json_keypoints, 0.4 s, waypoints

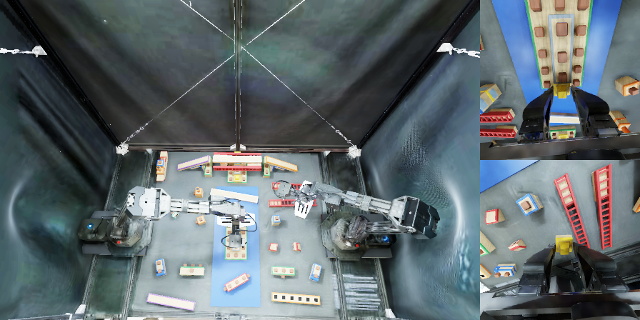R 102 -263 112, 4 8 -100, 94 -35 1, 30. L 39 0 51, -1 0 -100, -1 100 0, 31. Camera -248 -11 1233, 45 0 -89, 1 -100 1
{"right": {"points": [96.2, -273.2, 231.4, 77.9, -254.6, 111.6, 125.2, -272.2, 112.2]}, "left": {"points": [40.2, 0.1, 171.3, 38.4, 25.2, 51.3, 39.1, -25.3, 51.4]}}

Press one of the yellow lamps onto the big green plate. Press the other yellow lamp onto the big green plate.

{"right": {"points": [96.9, -273.0, 231.4, 92.8, -259.5, 111.8, 111.5, -266.5, 112.1]}, "left": {"points": [40.2, 2.3, 145.9, 38.2, 15.3, 26.3, 38.4, -4.7, 25.7]}}
